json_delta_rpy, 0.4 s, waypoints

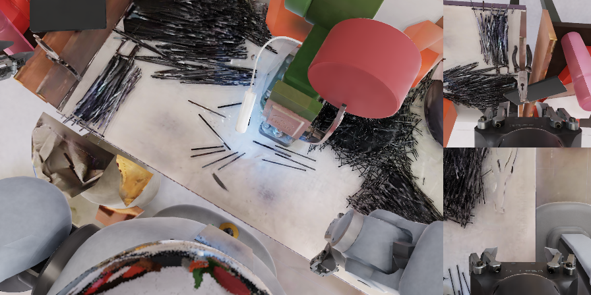R 205 -178 103, 0 1 -100, -100 2 0, 78. L 217 510 248, 69 3 -72, -5 100 -1, 45. Camera 118 12 920, 19 11 -98, 51 -86 0

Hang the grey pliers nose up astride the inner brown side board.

{"done": true}
